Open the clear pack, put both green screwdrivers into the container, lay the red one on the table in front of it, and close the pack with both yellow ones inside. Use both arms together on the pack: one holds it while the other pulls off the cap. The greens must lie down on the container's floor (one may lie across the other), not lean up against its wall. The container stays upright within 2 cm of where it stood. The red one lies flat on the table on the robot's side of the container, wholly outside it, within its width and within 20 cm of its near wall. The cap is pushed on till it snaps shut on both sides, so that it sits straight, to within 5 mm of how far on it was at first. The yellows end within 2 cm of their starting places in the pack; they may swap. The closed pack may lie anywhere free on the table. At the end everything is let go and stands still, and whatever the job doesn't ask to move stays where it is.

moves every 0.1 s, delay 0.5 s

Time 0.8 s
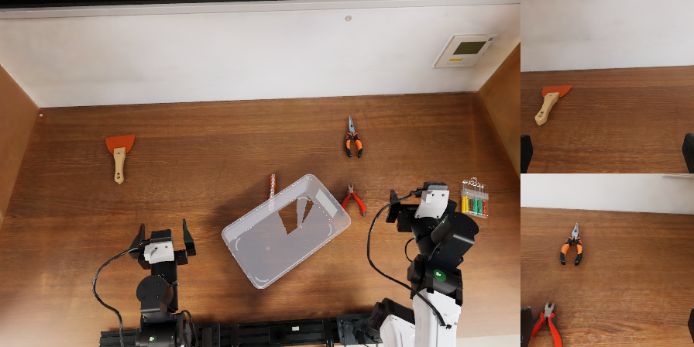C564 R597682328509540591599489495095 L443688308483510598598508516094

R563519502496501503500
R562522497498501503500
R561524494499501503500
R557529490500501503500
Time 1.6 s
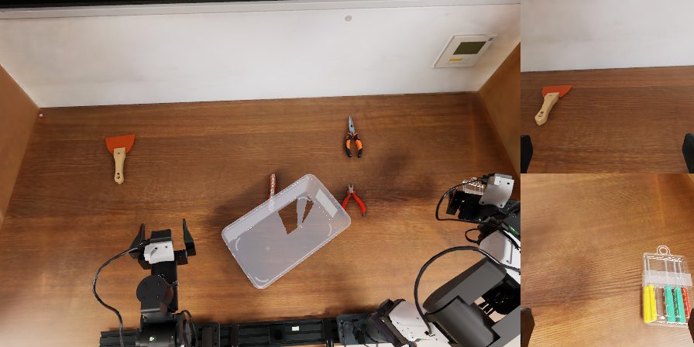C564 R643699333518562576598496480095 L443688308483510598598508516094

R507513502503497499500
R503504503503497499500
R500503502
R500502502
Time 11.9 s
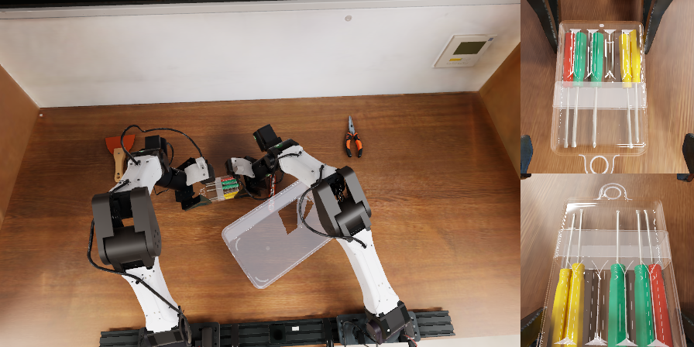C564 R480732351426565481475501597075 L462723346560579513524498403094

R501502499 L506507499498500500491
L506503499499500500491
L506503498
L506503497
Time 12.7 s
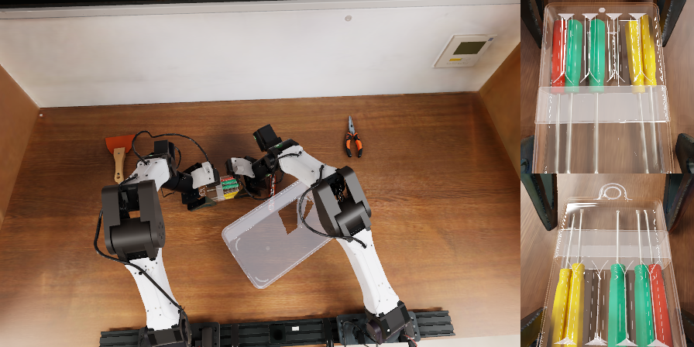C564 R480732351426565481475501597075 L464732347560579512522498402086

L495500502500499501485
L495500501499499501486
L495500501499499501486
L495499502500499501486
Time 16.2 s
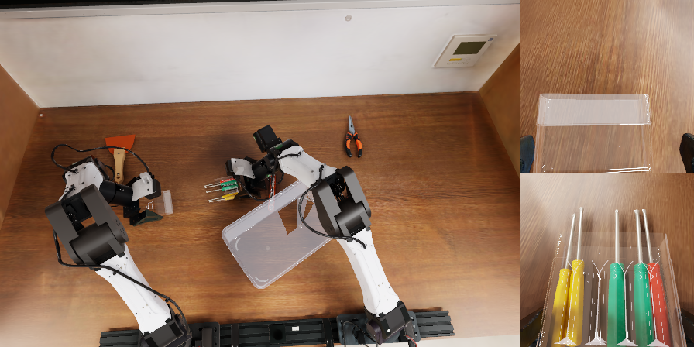C564 R479731350426564479475502597075 L426727334563577509524491403091

R501501502 L493482507507501504500
R501501502 L496489504504500502500
R500501502 L498496501
R501501502
R501501502
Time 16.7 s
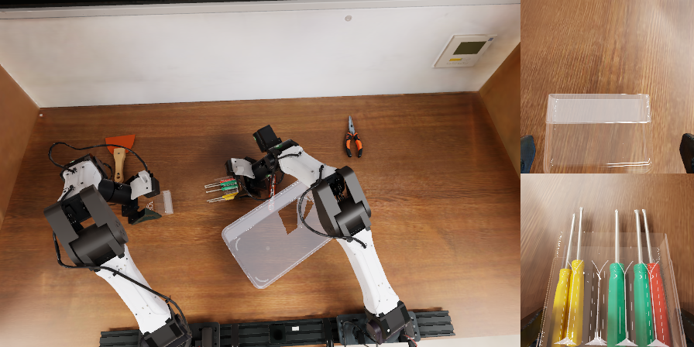C564 R479731350426564479475502597075 L426725335562577510524493403091

hold
hold
L518504500496499497500
R501501502 L536507499493497494500
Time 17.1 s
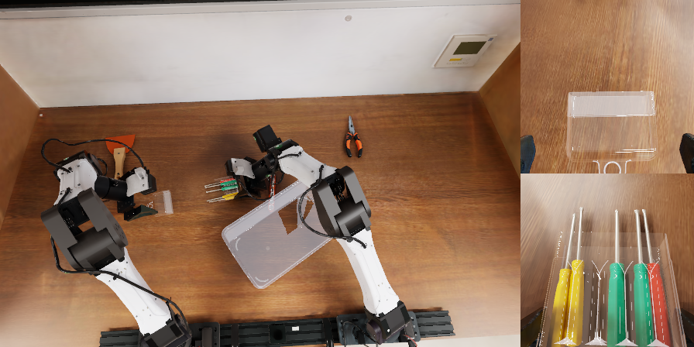C564 R479731350426564479475502597075 L424721337560579514524499403091

L552508501492496495482
R501501502 L564506504492496496482
L569502508494497498466
R501501502 L570501510495496499474
R501500502 L569502511496498498462
R501501502 L567502511497499498473
R500501502 L545508510499498498479
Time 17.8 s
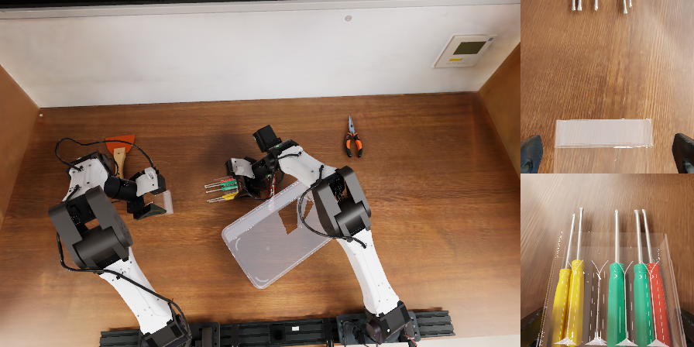C564 R479731350426564479475502597075 L433723337561578511524495403078

R501501502 L526512507499497498491
L512511502498496497500
L507510498497497497500
L506511494496498497500
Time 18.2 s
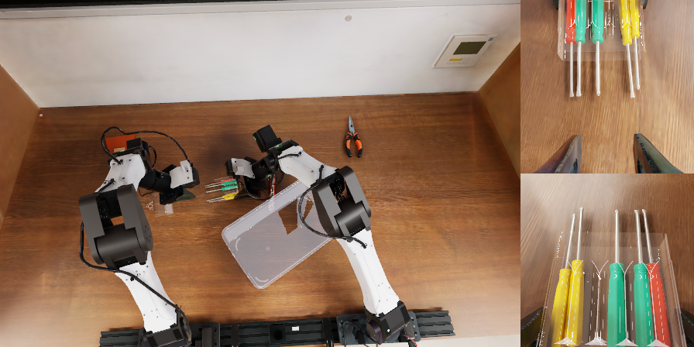C564 R479731350426564479475502597075 L454724344559580510521497402028

L506511493496498497500
L506511493496498497500
L506510492495498497500
L506509493496499497500
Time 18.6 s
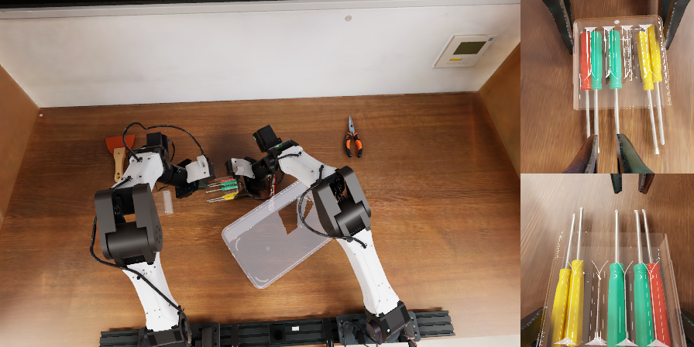C564 R479731350426564479475502597075 L461725349558580514521502402013

L505508494496499498500
L504507496497499498500
R501501502 L503506497
L503505498
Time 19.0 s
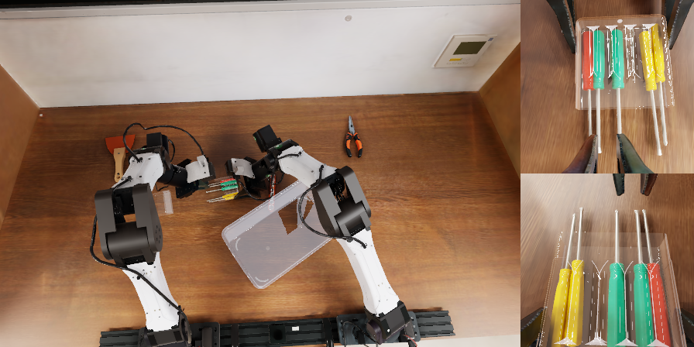C564 R479731350426564479475502597075 L461725349558580515522502402013

L502504499
L501502499
R501500502
R501501502
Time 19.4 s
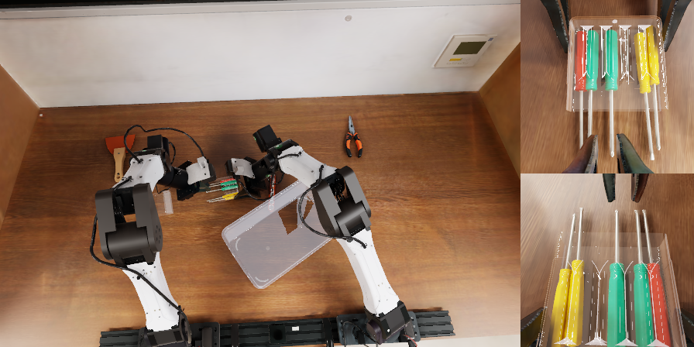C564 R479731350426564479475502597075 L462726348560579514523499403013

R500500502
R500501502
R501501502
R501501502
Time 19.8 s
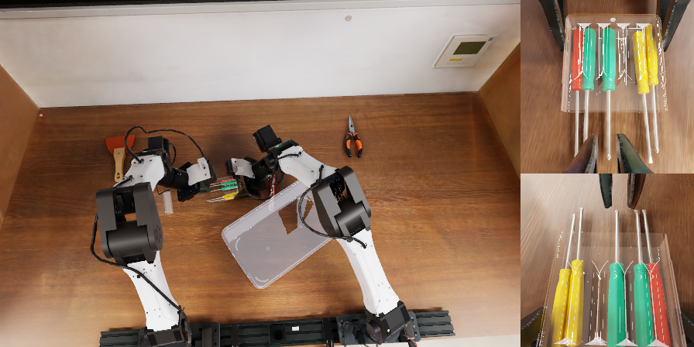C564 R479731350426564479475502597075 L462727347560579513524497403013

L500506499
L500511498
L500514497
L500513497
L500510499
L500509501
R501500502 L500506501
L500504500
R500500502 L499504499500501501486
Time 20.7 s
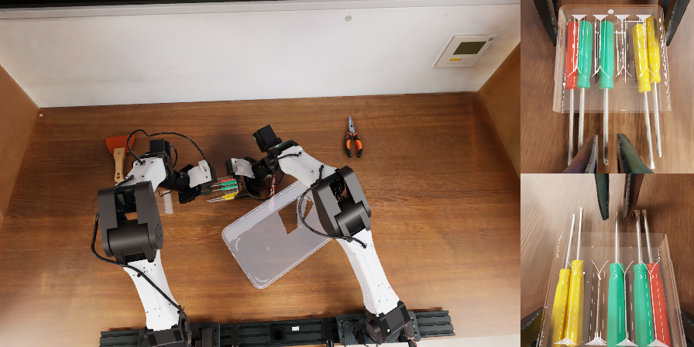C564 R479731350426564479475502597075 L463730347560579513524498403013

R500500502 L499504499500501501486
R501500502 L499504498
R501500502 L499504498
R501501502 L499504498
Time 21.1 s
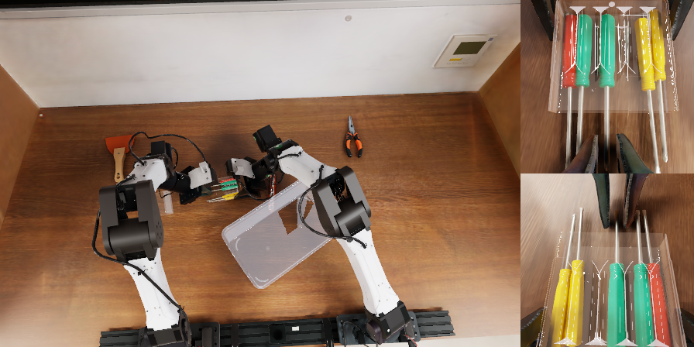C564 R479731350426564479475502597075 L463732347561578513524498403013

R500501502 L486492505504501502499
R500501502 L474481511508501503499
L464485508507501503499
L456489506506501503499
L452490503505500502499
R501501502 L451490502505500502499
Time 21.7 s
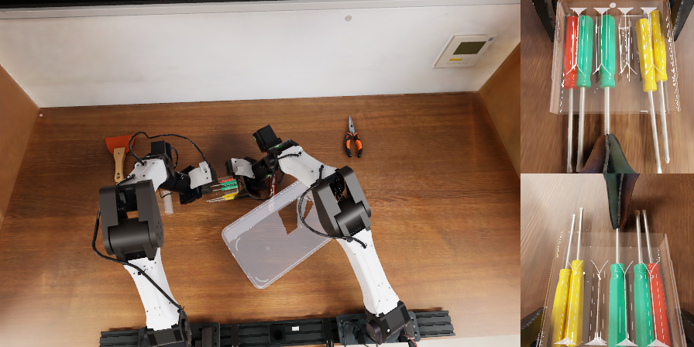C564 R479731350426564479475502597075 L463732347561578513523499403001

L455473505507499503499
L460458508509498503499
R501500502 L478436510509500503499
R501500502 L492416511509501503499
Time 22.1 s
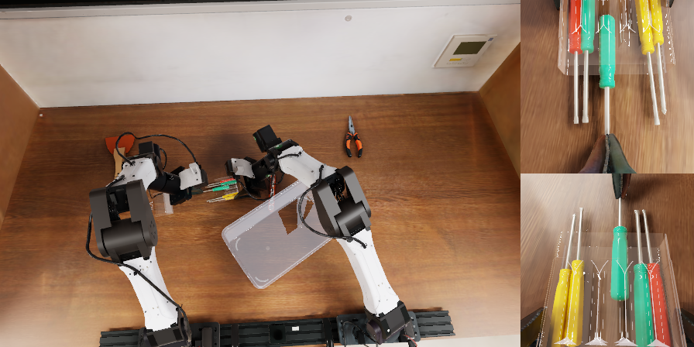C564 R479731350426564479475502597075 L454731346560579513522499402001

R500501502 L500401509507497503499
R500500502 L505395504505493502499
L525419489501488502499
R501500502 L542443477499484502499
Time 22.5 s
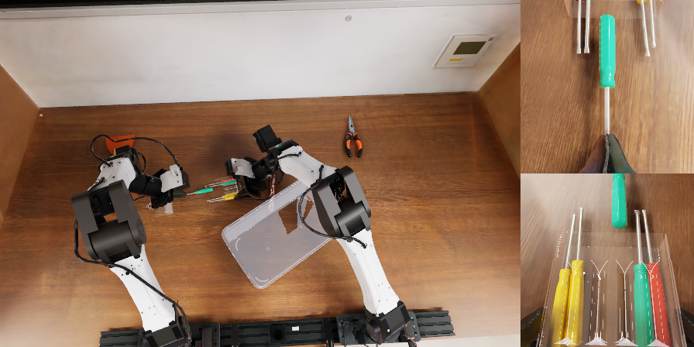C564 R479731350426564479475502597075 L443728343561579511524496403001

R501500502 L556467467497482503499
R500500502 L558482465496479505499
R500500502 L557488466497477505499
R501500502 L556489468498475504499
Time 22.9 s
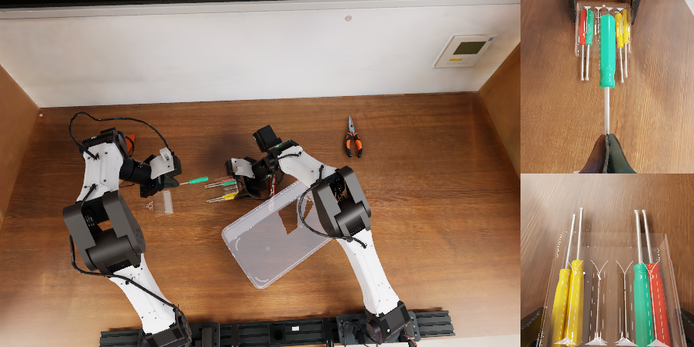C564 R479731350426564479475502597075 L444705341561579511526493404001

R500500502 L555487471499473502499
R501501502 L555487472500472501499
R500500502 L556488472501474500499
R501500502 L556490472502476499499
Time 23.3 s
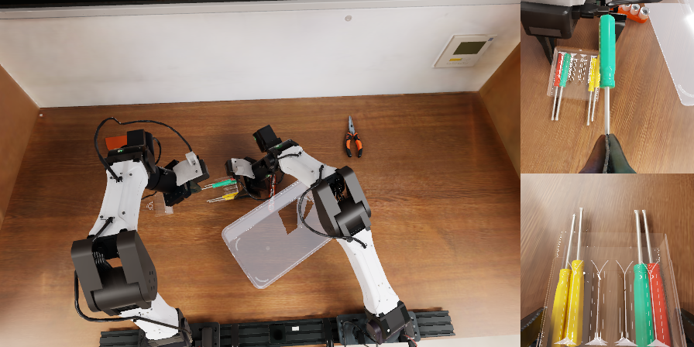C564 R479731350426564479475502597075 L464698332555582517536495407001

L553503474502481499499
R500500502 L551514476501486499499
R500500502 L537518483500490498499
R501501502 L527517489500493496499
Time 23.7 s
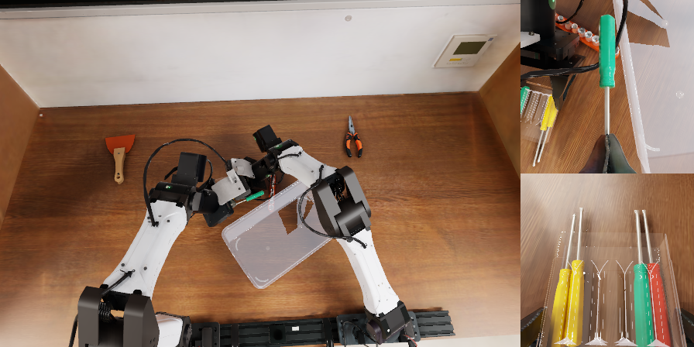C564 R479731350426564479475502597075 L487698322549583526548499412001

R501500502 L511508498500493497499
L503498501501494498499
L499491506502495498499
R500500502 L499489506503496497499
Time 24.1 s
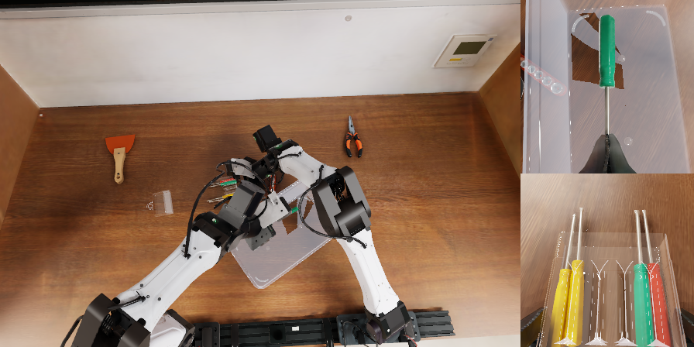C564 R479731350426564479475502597075 L510703311547583530553501415001

R500501502 L499489506503496498499
R501500502 L499489506503496498499
L499489505503497498499
R501501502 L500489504503498498499
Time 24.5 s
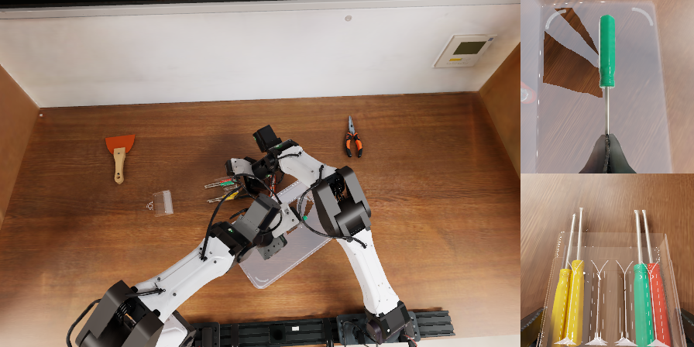C564 R479731350426564479475502597075 L515709308547583530555499417001

R500500502 L501490503502499498499
L501493503
R501500502 L501496502
R500500502 L501496502
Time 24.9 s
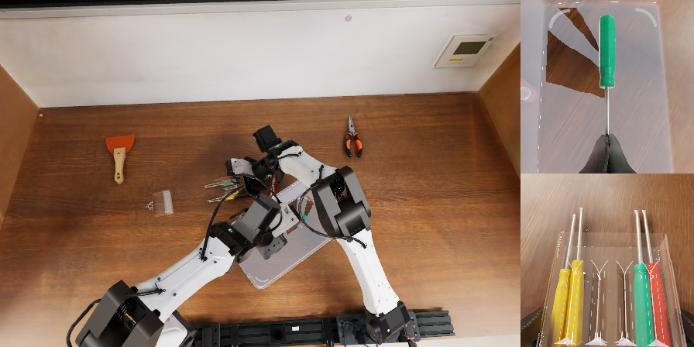C564 R479731350426564479475502597075 L515708309546583531557499418001

R500501502 L501496502
R501500502 L501497502
R501501502 L501497502
R501501502 L501497502
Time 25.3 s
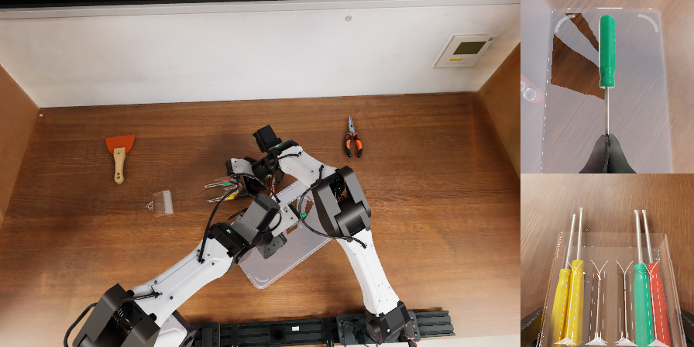C564 R479731350426564479475502597075 L514707309547582533558499418001

R501500502 L502497501
L502498501
R500501502 L501499500
R500500502
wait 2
R501500502 L501518500499501501499
R501501502 L502535500498501502499
R501500502 L503559502497501503499
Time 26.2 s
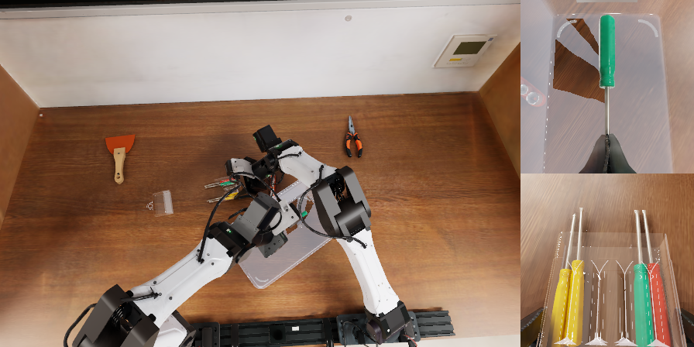C564 R479731350426564479475502597075 L515706309547581533558500418001

R501500502 L501580498495501505499
R500500502 L498574495494501506499
R501500502 L494561491495501506499
R501500502 L493542491496501504499
R500500502 L492534490497501504499
R501501502 L491527489497501504499
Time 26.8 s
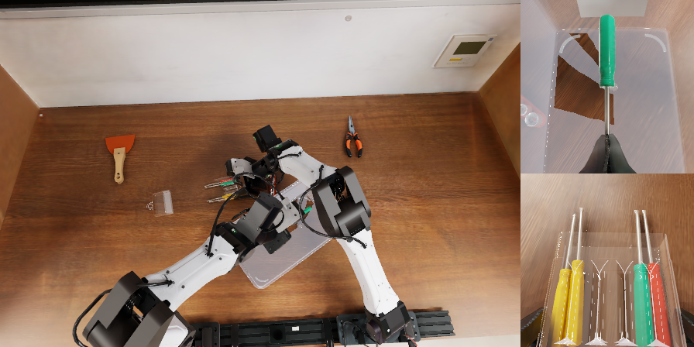C564 R479731350426564479475502597075 L519712314551578537558501419001

R501500502 L491522489496501505499
L491519489496501504514
R501501502 L491518490496500504513
R500500502 L497497497499500501509
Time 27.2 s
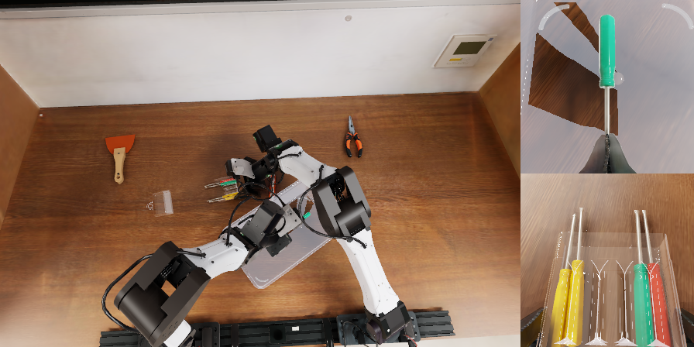C564 R479731350426564479475502597075 L520726315550578536558501419001

R500500502 L503476504502500499500
R501500502 L500454506503500497500
R500501502 L500431511505500494500
R500500502 L493421500505501495500
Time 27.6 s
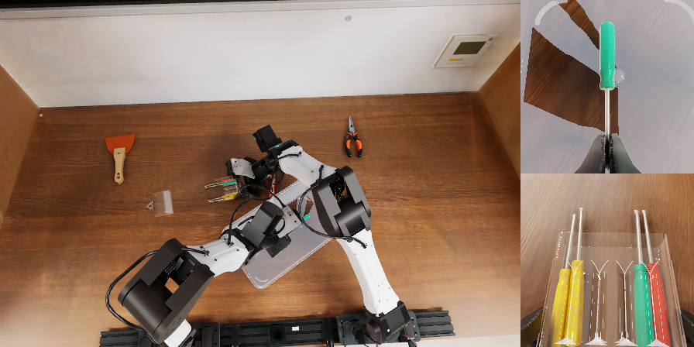C564 R479731350426564479475502597075 L520728315550578537558501419009

R501500502 L485421490504502497500
R501501502 L482445482501502500500
R500500502 L482468481498501502500
R501500502 L489490487497501503500
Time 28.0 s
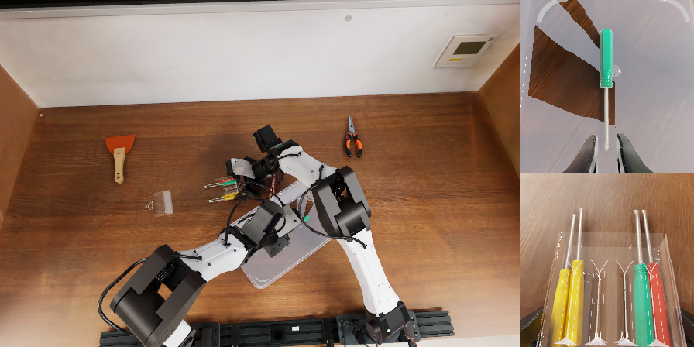C564 R479731350426564479475502597075 L519722314549580535558500419013

R501500502 L496496495
L500494501
R500500502 L500494502
R500500502 L500495501
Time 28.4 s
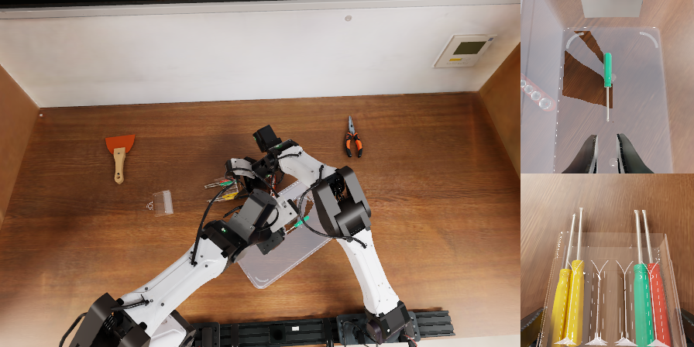C564 R479731350426564479475502597075 L513700310549580535558500419013

R501501502 L500495501
R501500502 L501495501
L501496501
L500497501
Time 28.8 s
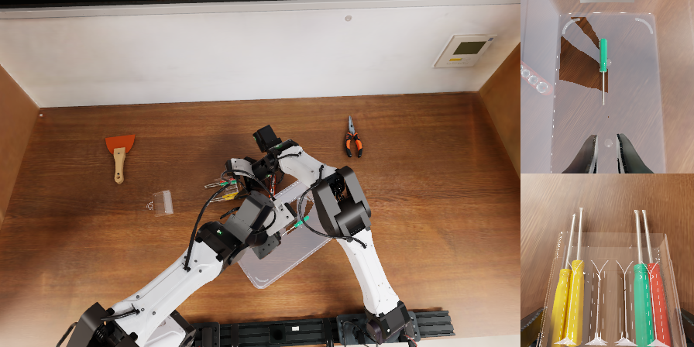C564 R479731350426564479475502597075 L511700307547582533558499418013

R500500502
R500500502
R501500502
R501501502
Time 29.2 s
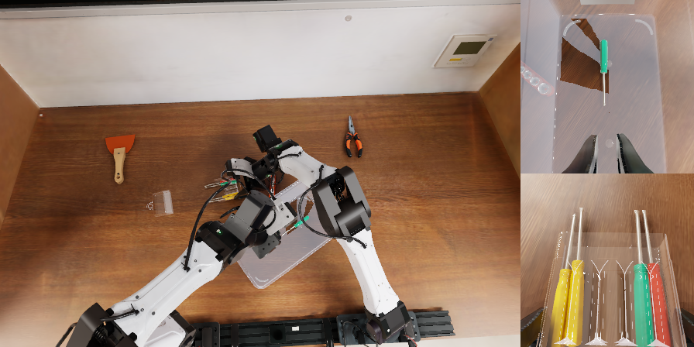C564 R479731350426564479475502597075 L511699308547582533558500418013

R500500502 L498502503500508499500
L496503506500517498500
R501501502 L482502521502520498500
R501500502 L473502532504522498500
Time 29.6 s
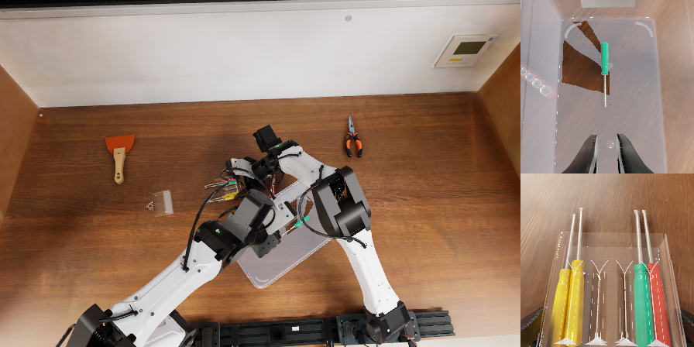C564 R479731350426564479475502597075 L511698308548581533557500418013

R500500502 L461502542505521499500
R500500502 L457502547505522499500
R501500502 L454503549505522499500
R500500502 L453504550505523498500
R500500502 L454511547503521497500
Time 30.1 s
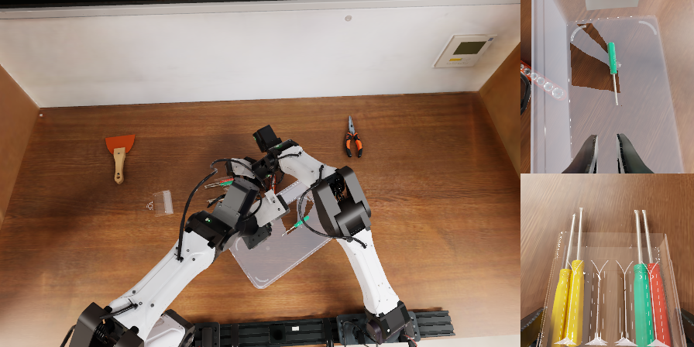C564 R479731350426564479475502597075 L505698313552580529550499413013

R501500502 L455518546502519497500
R500500502 L461537537500514497500
R500500502 L466552531499511497500
R501500502 L478567517497508498500
